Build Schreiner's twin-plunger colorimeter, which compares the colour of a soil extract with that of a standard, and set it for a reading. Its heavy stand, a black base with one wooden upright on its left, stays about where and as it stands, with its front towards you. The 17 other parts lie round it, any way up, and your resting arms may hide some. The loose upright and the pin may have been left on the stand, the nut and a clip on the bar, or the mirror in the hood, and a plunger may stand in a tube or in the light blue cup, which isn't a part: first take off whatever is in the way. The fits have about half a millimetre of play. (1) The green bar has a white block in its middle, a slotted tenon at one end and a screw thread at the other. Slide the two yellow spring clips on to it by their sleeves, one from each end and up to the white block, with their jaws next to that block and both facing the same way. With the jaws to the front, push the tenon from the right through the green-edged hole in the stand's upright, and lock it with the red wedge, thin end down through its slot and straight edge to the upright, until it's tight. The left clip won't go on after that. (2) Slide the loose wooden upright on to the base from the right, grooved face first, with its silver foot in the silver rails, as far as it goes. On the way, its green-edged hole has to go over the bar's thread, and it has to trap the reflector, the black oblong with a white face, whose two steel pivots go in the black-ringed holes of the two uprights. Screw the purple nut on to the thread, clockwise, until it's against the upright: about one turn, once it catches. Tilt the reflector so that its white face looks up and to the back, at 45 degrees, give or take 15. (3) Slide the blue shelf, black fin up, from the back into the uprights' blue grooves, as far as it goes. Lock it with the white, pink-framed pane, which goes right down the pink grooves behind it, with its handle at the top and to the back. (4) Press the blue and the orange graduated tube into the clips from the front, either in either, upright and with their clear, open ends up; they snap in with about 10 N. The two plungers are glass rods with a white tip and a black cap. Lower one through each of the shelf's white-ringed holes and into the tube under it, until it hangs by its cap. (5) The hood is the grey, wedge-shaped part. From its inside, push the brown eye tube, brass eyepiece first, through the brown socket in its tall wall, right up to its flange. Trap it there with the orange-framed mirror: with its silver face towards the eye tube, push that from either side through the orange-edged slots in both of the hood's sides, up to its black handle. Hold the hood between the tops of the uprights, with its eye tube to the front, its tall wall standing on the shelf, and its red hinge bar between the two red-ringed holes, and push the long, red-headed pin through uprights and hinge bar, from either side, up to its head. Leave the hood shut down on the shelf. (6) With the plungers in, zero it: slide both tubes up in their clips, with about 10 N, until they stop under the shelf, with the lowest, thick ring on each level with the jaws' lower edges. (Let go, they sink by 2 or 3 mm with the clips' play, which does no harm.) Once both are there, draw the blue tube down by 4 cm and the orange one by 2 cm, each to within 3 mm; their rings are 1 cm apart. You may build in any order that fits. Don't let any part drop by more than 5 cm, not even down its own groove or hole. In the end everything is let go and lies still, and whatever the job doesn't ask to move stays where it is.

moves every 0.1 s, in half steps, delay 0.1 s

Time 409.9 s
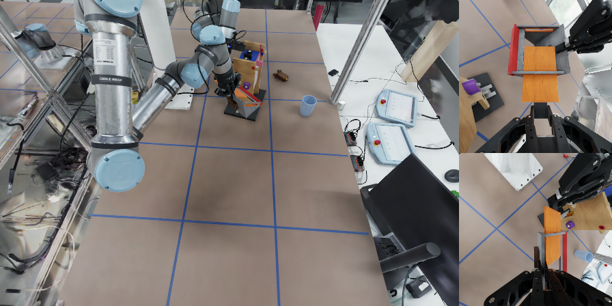C555 R506673449522596520572470562007 L490680486481583448435449443030

L475502523
L475502523
L473502524
L473500524
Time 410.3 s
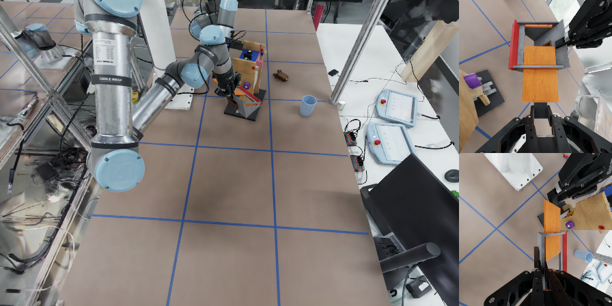C555 R506673449522595520572470562007 L487680489481583448435449443030

L473500524
L473500524
L473500524
L473500524
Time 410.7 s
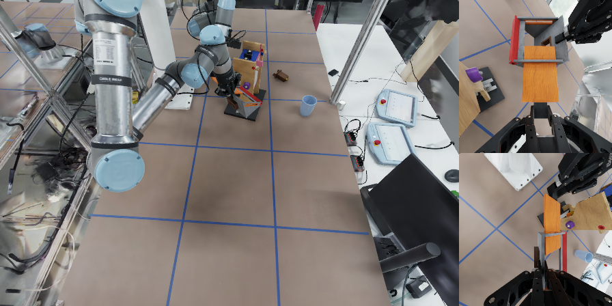C555 R506673449522595520572470562007 L485680492481583448435449443030

L473500524
L473500524
L473500524
L473500524
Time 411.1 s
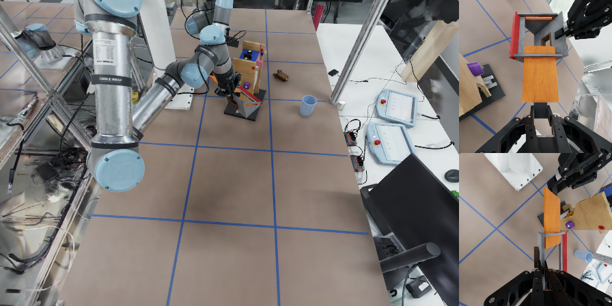C555 R506673449522595520572470562007 L482680495481583448435449443030

L473500524
L473500524
L473500524
L473500524
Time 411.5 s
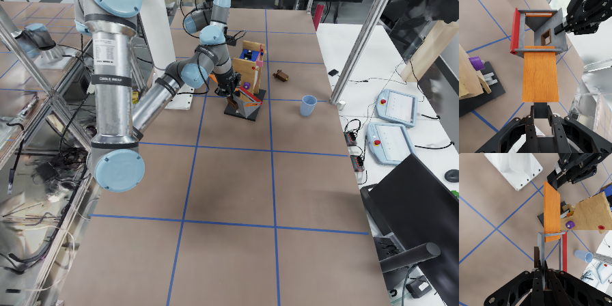C555 R506673449522595520572470562007 L480680498481583448435449443030

L475500523
L473500524
L475500523
L475500523
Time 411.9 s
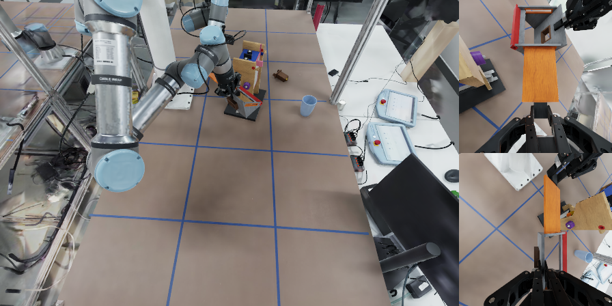C555 R506673449522595520572470562007 L477680501481583448435449443030

L475500523
L479500517
L483500511
L488500507
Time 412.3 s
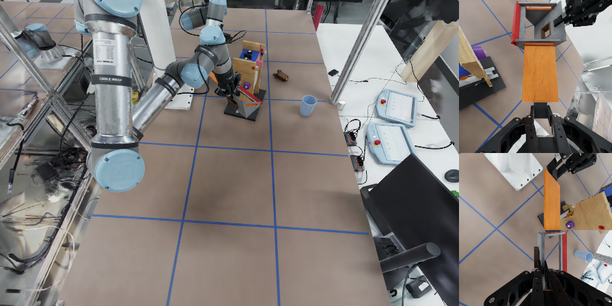C555 R506673449522595520572470562007 L475680503481583448435449443030

L493500503
L494500500
hold
hold
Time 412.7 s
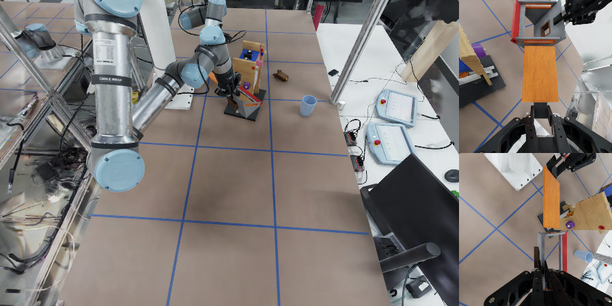C555 R506673449522595520572470562007 L474680504480583448435449443030

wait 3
L507508512503496501490
L511516523504490500490
L510538554509476501490
L509556583513464501490
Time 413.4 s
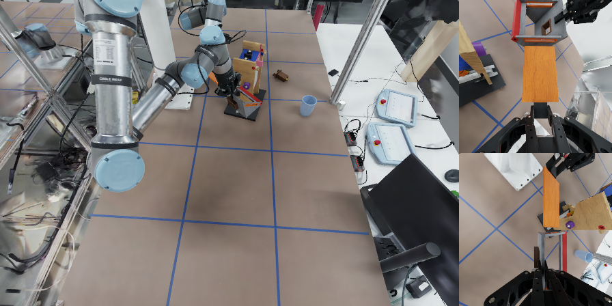C555 R506673449522595520572470562007 L474681505481584449437449442030

L499574608518448502490
L489584625522438502490
L486588630524428501490
L485588632526424501490
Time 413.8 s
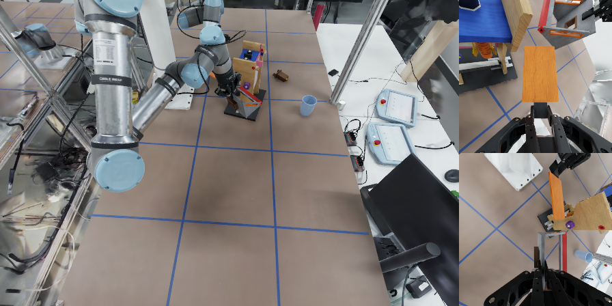C555 R506673449522595520572470562007 L474689516490587452450454427030

L493590636529418502490
L501590639529412502490
L518592639530408501490
L532592638530406501490
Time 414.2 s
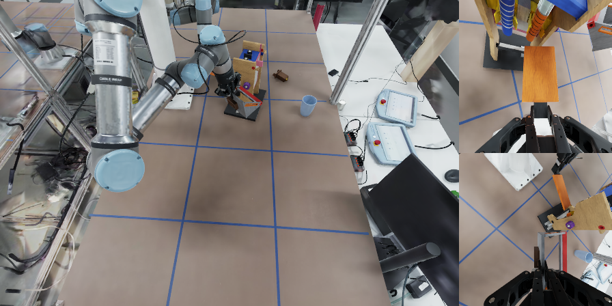C555 R506673449522595520572470562007 L473700532504592461478463410030

L555590635532406500490
L571590633532406500490
L591588630530408501490
L608588627530408501490
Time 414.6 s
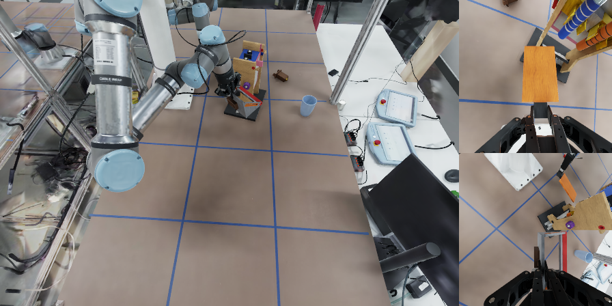C555 R506673449522595520572470562007 L478711548515596478515476404030

L626586625530412501490
L635584621529416502490
L645582619529420502490
L653582616526424501490
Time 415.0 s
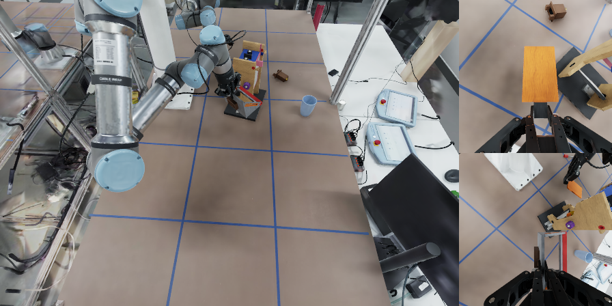C555 R506673449522595520572470562007 L492722563519598497549488414030

L649576611524430501490
L644574605522436500490
L623564594517448500490
L604556584513456501490
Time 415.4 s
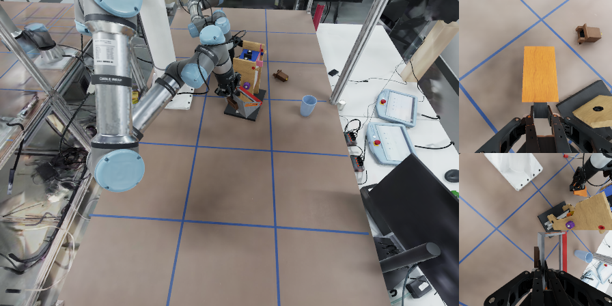C555 R506673449522595520572470562007 L509732576517598512573496431030

L578546568511468500490
L560536556507476502490
L541524538504484500490
L525514525502490499490
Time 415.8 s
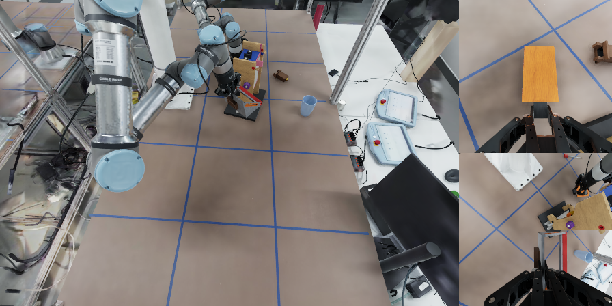C555 R506673449522595520572470562007 L519738585514597520582500443030

L514508514
L510504509
L507502506
L504500505
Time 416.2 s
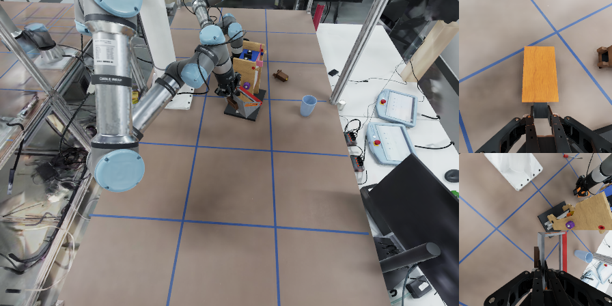C555 R506673449522595520572470562007 L521740586514597520584500445030

L503500503
hold
hold
hold
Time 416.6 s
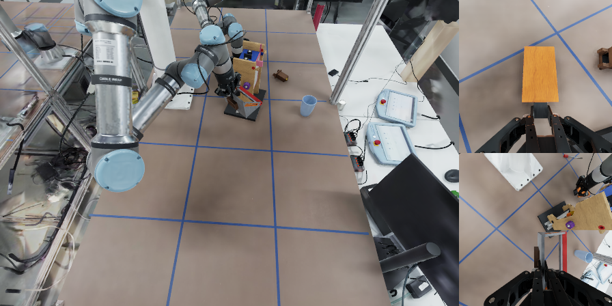C555 R506673449522595520572470562007 L522740587514597521584500446030

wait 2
L500506500
L500512500
L500518500
L497522499
L497526499
L495528498
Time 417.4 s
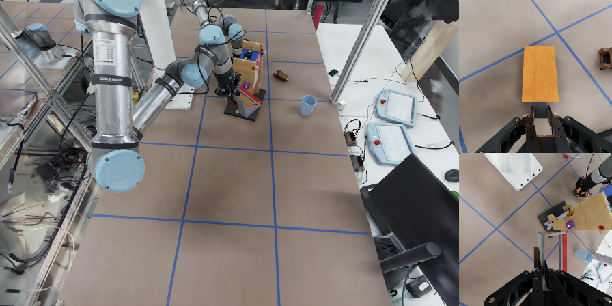C555 R506673449522595520572470562007 L522741587514597521584499446030

L496530500
L496530500
L495530498
L495530498
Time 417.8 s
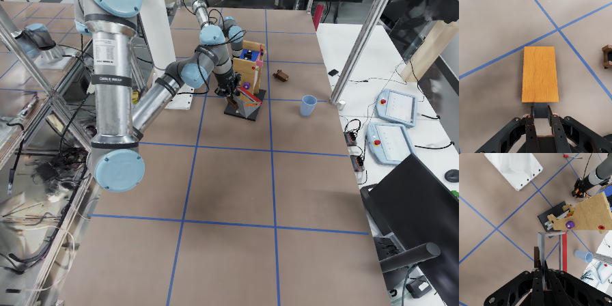C555 R506673449522595520572470562007 L522744587514597521584499446030

L495526498
L497522497
L497516497
L497510497
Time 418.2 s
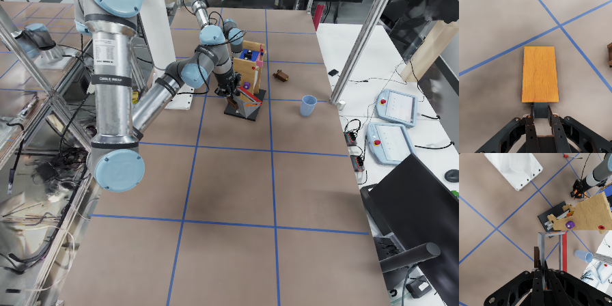C555 R506673449522595520572470562007 L522747587514597521584499446030

L496506495
L496502495
L497502497
hold
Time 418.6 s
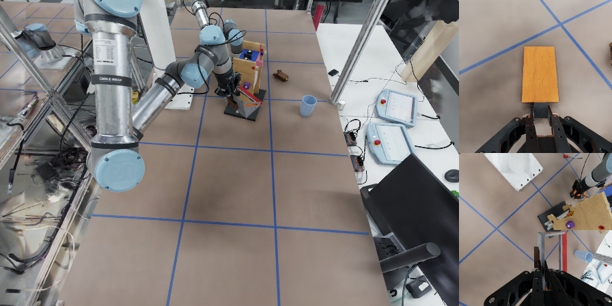C555 R506673449522595520572470562007 L522748587514597521584499446030

hold
hold
hold
L500498500502500499522
L500498500502500499522
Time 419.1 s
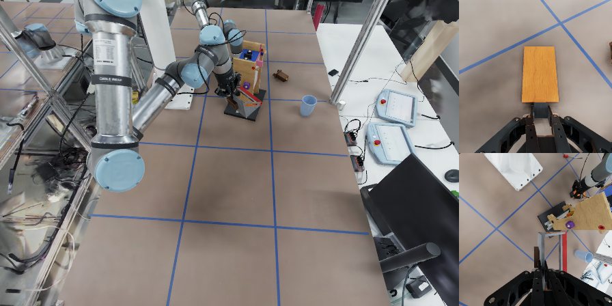C555 R506673449522595520572470562007 L522749587514597521584499446030

L500498500502500499522
L500498500502500499522
L500500500500500500517
hold
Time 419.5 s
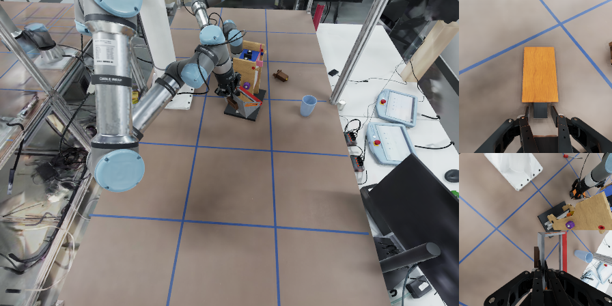C555 R506673449522595520572470562007 L522748587514597521584500446051

hold
hold
hold
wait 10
L499484496500500500534
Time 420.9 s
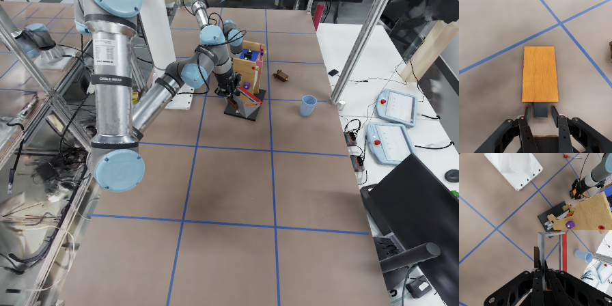C555 R506673449522595520572470562007 L522749587514597521584500446052

L495468493500500500534
L492440486500500500534
L490418480500502500534
L495408481493494498520
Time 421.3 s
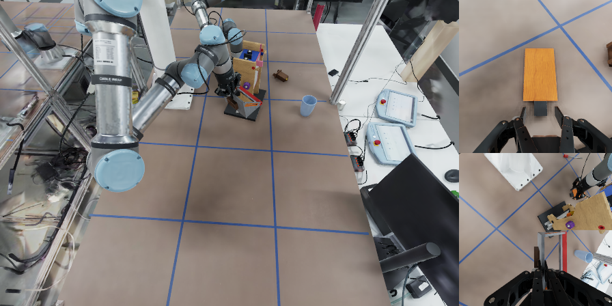C555 R506673449522595520572470562007 L521745587514597521584500446073

L501404480487484499505
L527418492473466496500
L551434504462452496500
L578454519450436494500
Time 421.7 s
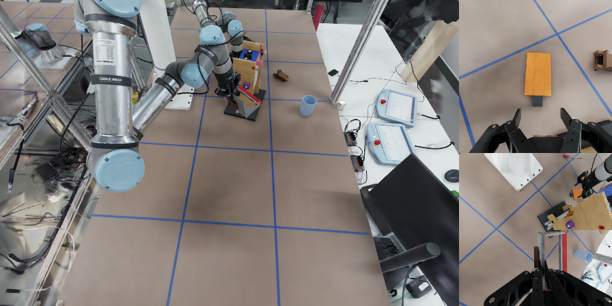C555 R506673449522595520572470562007 L522735585513598517587496451086

L599468528441428493500
L612478538434420491500
L618484544432416492500
L620482548431414493500
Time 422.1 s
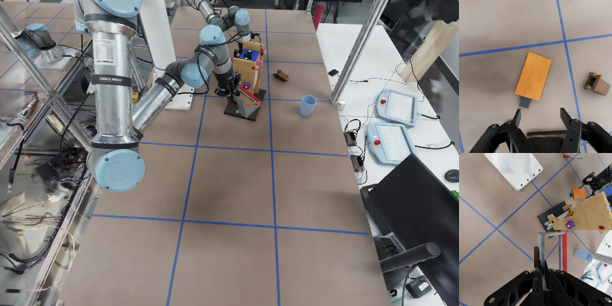C555 R506673449522595520572470562007 L533730587515599498597485480086

L619480552431414493500
L619476552431414493500
L618474555430414491500
L619472552430416491500
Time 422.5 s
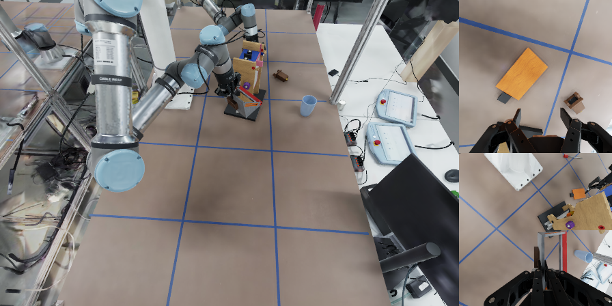C555 R506673449522595520572470562007 L547728593523595477596482521086

L618472550430416491500
L612484538437424492500
L605496526442430495500
L589522504455448496500
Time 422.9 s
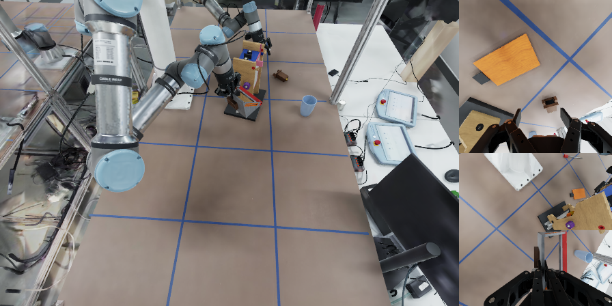C555 R506673449522595520572470562007 L561726598537585462582490557086

L578542485466462496500
L561550474480476497500
L547550471489486498500
L527540476494494500500
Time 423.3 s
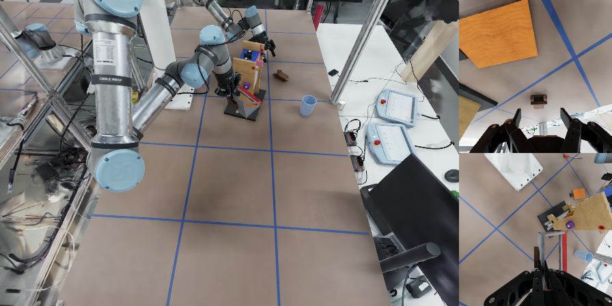C555 R506673449522595520572470562007 L572729598546577457570498572086

L515526483
L506516489
L501508491
L499504492
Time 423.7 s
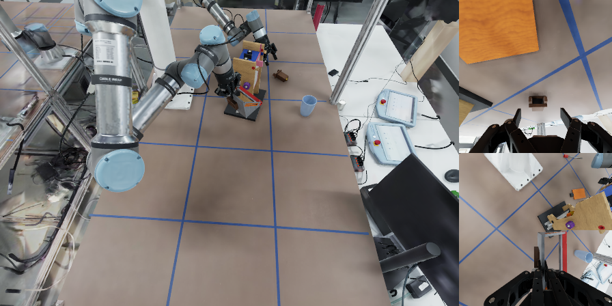C555 R506673449522595520572470562007 L575733597547577457568499573086

L498502494
L498502494
L497502497
hold
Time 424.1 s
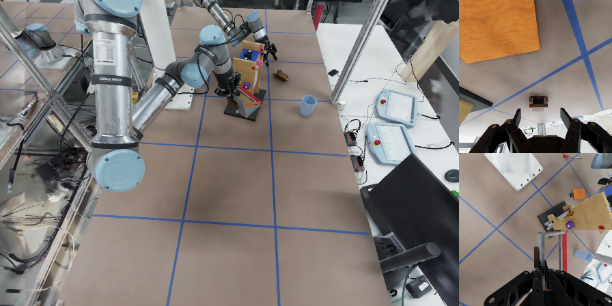C555 R506673449522595520572470562007 L575733596547577456568500573086

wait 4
L506506498
L512514493
L523532482
L532546472
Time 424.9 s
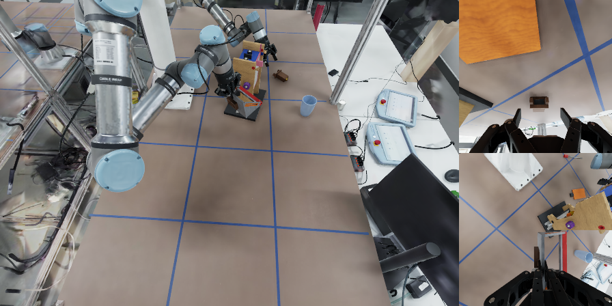C555 R506673449522595520572470562007 L575734595547577456568500573086

L537556468
L539558468
L535554469
L530548473
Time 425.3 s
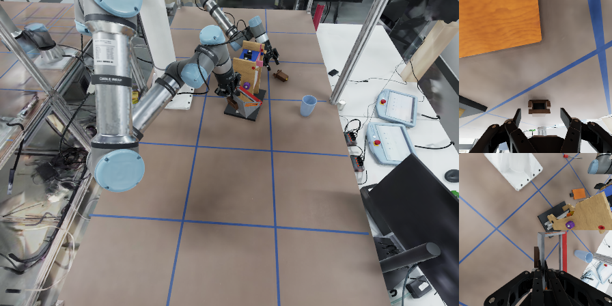C555 R506673449522595520572470562007 L579740592547577456568500573086

L525540477
L521532481
L514522486
L510514492
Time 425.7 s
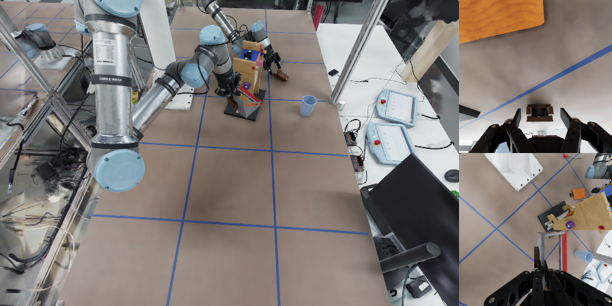C555 R506673449522595520572470562007 L582745589547577456568500573086

L506508493
L503504497
L503502497
hold
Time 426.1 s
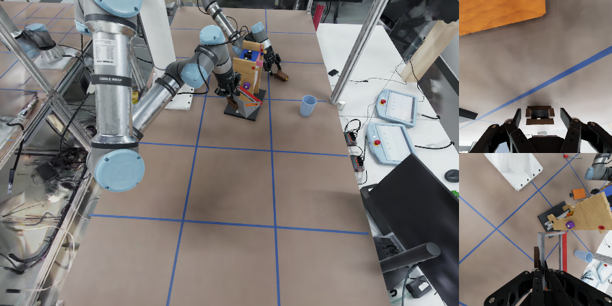C555 R506673449522595520572470562007 L583747589547577456568500573086

hold
hold
hold
hold
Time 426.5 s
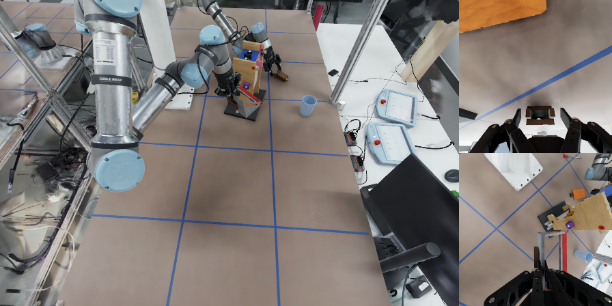C555 R506673449522595520572470562007 L583747588547577456568500573086

L498500501499500498460
L498500501499500498460
L499500503499500498460
hold
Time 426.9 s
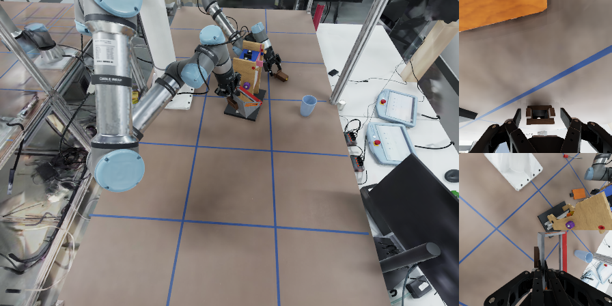C555 R506673449522595520572470562007 L583747588547576456568500573079

L499500503500500500460
L501500502500500500460
L500500500500500500460
L500500500500500500460
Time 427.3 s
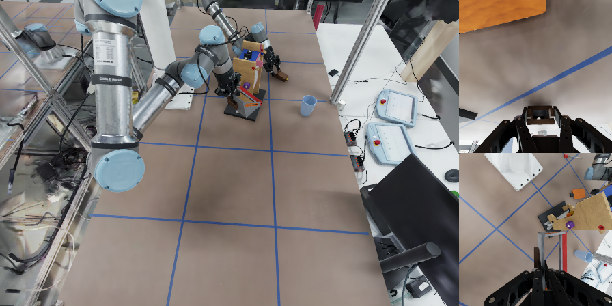C555 R506673449522595520572470562007 L583747588548576456568499573060

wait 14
L500492500
L500482500
L500462500
L501442502
L503428503
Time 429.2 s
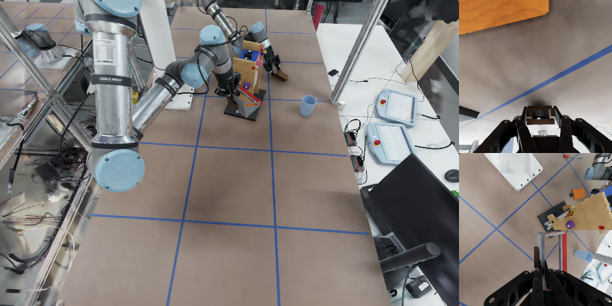C555 R506673449522595520572470562007 L582745588547576456568500573060

L503418503
L503426503
L503434503
L503454503
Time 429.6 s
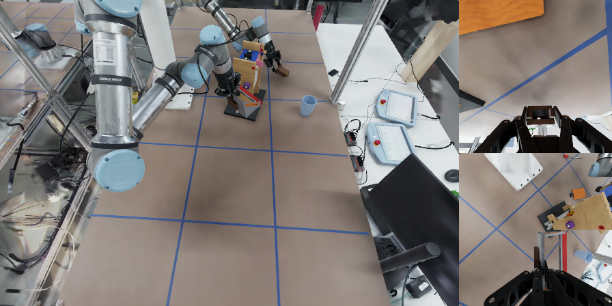C555 R506673449522595520572470562007 L582736588547576456568500573060

L503470503
L503482503
L503490503
L503494503
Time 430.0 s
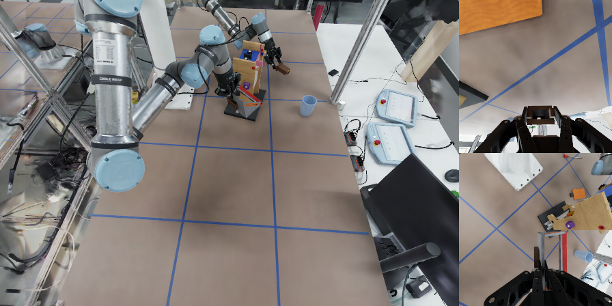C555 R506673449522595520572470562007 L582732588547576456568500573060

L503496503
hold
hold
hold
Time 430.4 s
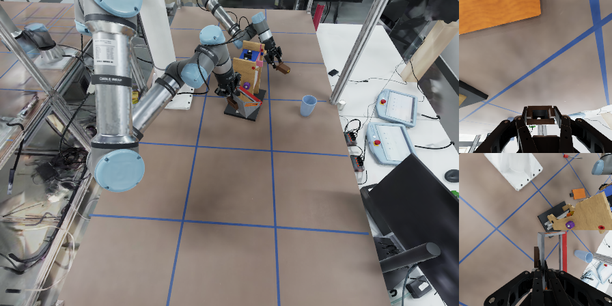C555 R506673449522595520572470562007 L583732588548576456568499573060

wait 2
R491504510501498502493
R482508520499496503493
R459516544495488504493
R441522564493480505493
R420528587487466510493
R403534604483454511493
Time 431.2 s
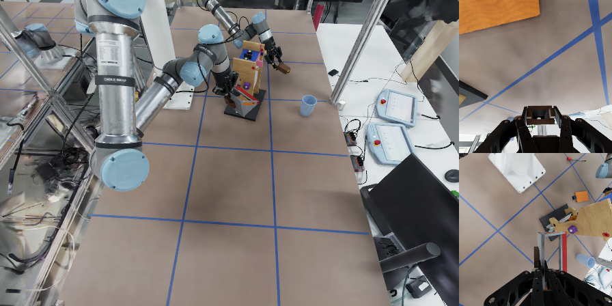C555 R502675453520596519570473566007 L583732589548576456568499573060

R394538614478444515493
R388540619474438517493
R389538617476438516493
R392536613476442516493
